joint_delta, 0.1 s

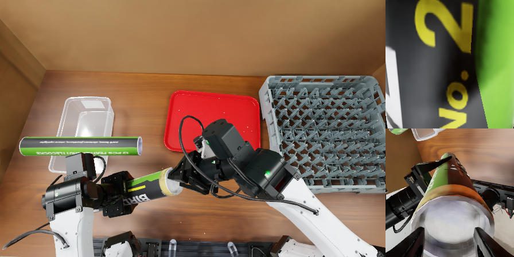R joints 46 87 96 -61 -35 71, 184 87 334, -9 76 -65, -25 -64 -72, 42. L joints 21 60 60 -86 26 -82, 165 229 205, 20 -40 -90, 97 22 11, 68. Camera 75 54 891, 41 0 -91, 3 -100 1

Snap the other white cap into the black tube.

R502506491501501502499 L500500504498516493459
